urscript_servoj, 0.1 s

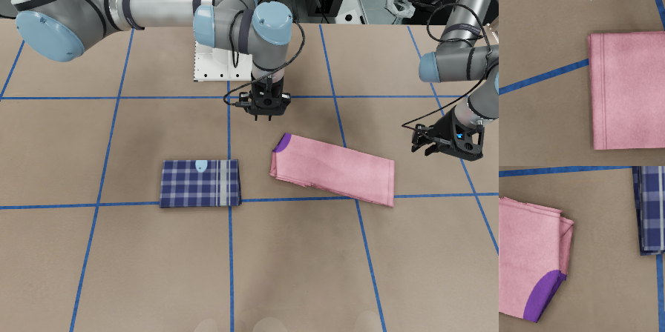R joints 24 -29 83 -100 107 76, 395 93 153, 0 4 -100, -7 -100 -4, 37. L joints -62 -96 -98 -101 -130 -17, 509 553 135, -2 0 -100, -36 -93 1, 37. Camera 851 -5 809, -41 7 -91, 5 100 5
servoj([0.4249, -0.5048, 1.4457, -1.7382, 1.8647, 1.3288]) # right
rq_move(149) # right
servoj([-1.0878, -1.6836, -1.7185, -1.7663, -2.2610, -0.2977]) # left
rq_move(148) # left

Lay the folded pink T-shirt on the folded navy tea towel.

servoj([0.3718, -0.3440, 1.2243, -1.7059, 1.8165, 1.3642]) # right
rq_move(148) # right
servoj([-1.0976, -1.6642, -1.7286, -1.7842, -2.2609, -0.3395]) # left
rq_move(147) # left
